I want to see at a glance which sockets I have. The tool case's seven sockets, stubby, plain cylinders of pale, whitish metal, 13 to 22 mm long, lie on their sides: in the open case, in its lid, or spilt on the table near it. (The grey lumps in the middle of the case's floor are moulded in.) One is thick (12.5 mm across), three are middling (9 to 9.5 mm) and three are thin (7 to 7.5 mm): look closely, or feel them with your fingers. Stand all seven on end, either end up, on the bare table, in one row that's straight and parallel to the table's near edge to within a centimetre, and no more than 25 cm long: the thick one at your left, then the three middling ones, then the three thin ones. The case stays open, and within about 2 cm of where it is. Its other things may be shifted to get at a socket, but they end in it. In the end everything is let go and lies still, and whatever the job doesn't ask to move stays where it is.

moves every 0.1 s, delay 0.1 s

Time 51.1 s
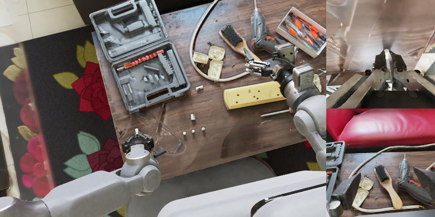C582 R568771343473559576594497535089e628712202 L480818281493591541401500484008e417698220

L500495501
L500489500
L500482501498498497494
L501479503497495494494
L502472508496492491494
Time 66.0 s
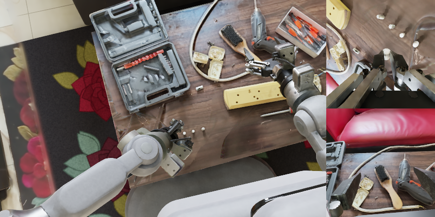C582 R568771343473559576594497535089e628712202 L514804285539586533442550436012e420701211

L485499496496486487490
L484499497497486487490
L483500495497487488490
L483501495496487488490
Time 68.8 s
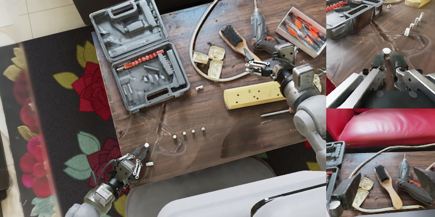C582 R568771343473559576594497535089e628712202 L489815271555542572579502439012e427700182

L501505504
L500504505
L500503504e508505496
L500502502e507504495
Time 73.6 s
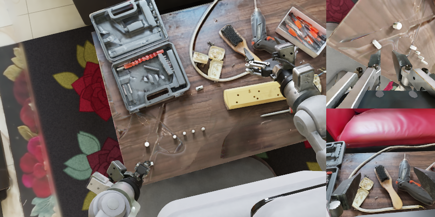C582 R568771343473559576594497535089e628712202 L490805255524591534546459579020e432690161

L500498501489486493500e515513498
L500498502489486493500
L499499502488486493500
L498500504488486493500
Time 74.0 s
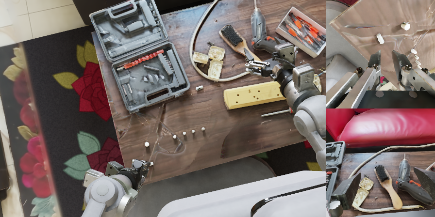C582 R568771343473559576594497535089e628712202 L491804254528593523525470592020e436694161

L498505503488486493500
L498509503488486493500
L498511502490489494500
L497511502493492496500
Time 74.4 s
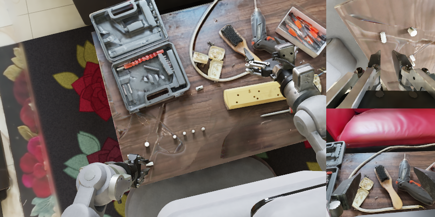C582 R568771343473559576594497535089e628712202 L491806255534593512505485599020e440700164

L498510500494493497500
L499508499494493497500
L499508500493493496500
L499508501493492496500
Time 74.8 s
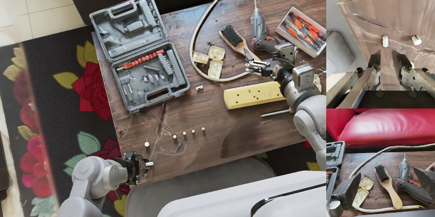C582 R568771343473559576594497535089e628712202 L491809255538592507494494600020e443704167

L499506501495494498500
L500503500498498499500
hold
hold
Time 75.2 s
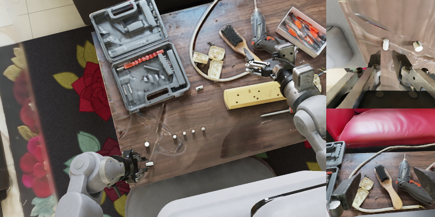C582 R568771343473559576594497535089e628712202 L490811256540591505489500599020e444706168

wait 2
L502503500
L503506500500499500500
L504507500
L504505499
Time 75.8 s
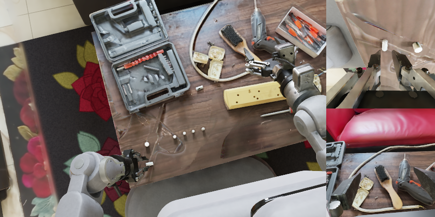C582 R568771343473559576594497535089e628712202 L491813256540591506487500599020e445707169

L502505499
L501507499
L501506498
L502506498
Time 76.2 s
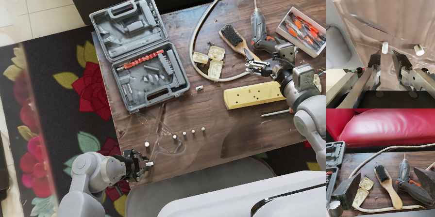C582 R568771343473559576594497535089e628712202 L491814256540591506487500599020e446708169

L502507499
L502507499
L501506499
L501505499
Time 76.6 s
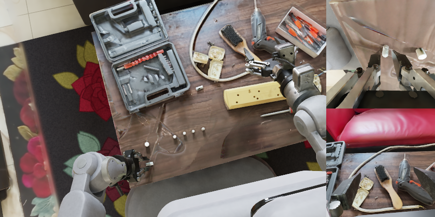C582 R568771343473559576594497535089e628712202 L491816256540591506487500599020e446708170

L502504498
L502503498
L502502499
L502502498
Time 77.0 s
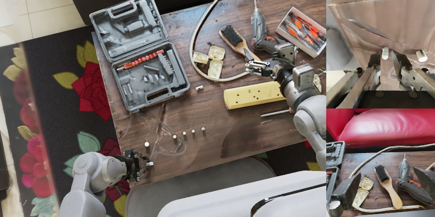C582 R568771343473559576594497535089e628712202 L491817256540591506487500599020e447709170

L501502498
L501502498
L501502498
L501502498
L501502498
L501502498
L501501497499500500492
L501501497499500500492
L501501498500500500483
L501500499500500500486
L501500498500500500493
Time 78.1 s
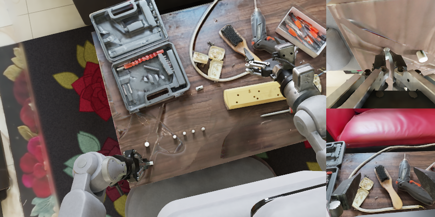C582 R568771343473559576594497535089e628712202 L491818256540591506487500599009e447709170

L501500498500500500493
L501500498500500500493
L500494499
L500489499
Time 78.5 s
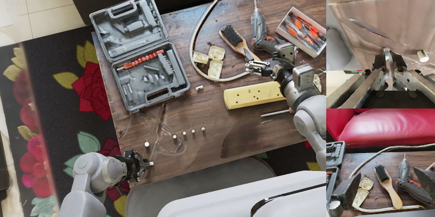C582 R568771343473559576594497535089e628712202 L491817256541591505487500599009e446708170

L499483501502503502493
L497480503505505505493
L498474503508508509493
L502469500510511511493
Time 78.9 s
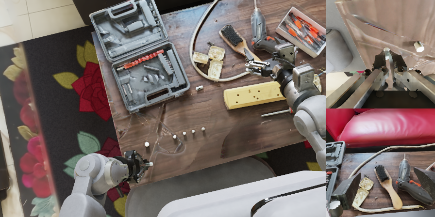C582 R568771343473559576594497535089e628712202 L490812256535593507492495600009e444706167

L505475501511512511493
L505484500510512511493
L504493499509512511493
L504496499510513511493
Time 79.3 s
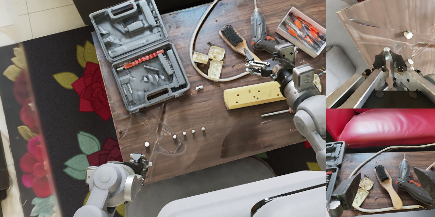C582 R568771343473559576594497535089e628712202 L490804256521597516510481598009e441700164

L504498498510513511493
L504499496509512511493e501494492
L504499497509512511493e502495493
L505499497510511511493
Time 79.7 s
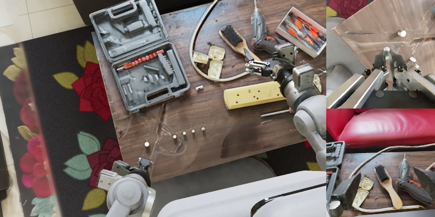C582 R568771343473559576594497535089e628712202 L490804256507596528532471590009e440698162

L505499498510512511493
L504501495509512511493
L502502497509512511493
L503502496508512511493
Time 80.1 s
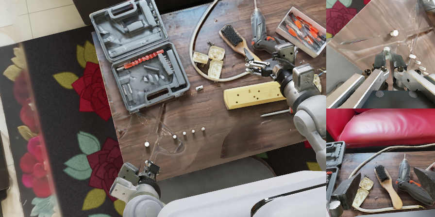C582 R568771343473559576594497535089e628712202 L491803257497591542552465578009e440696160

L504502500508512512493
L506502503509512512493
L509503508509512511493
L509503511509511512493
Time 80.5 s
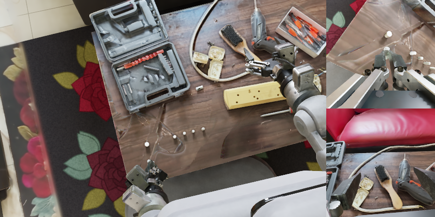C582 R568771343473559576594497535089e628712202 L492803258490583555570467563009e441697160

L509502514510511512493
L511503514510512511493
L510503515509512512493
L510503516509511512493e513512505
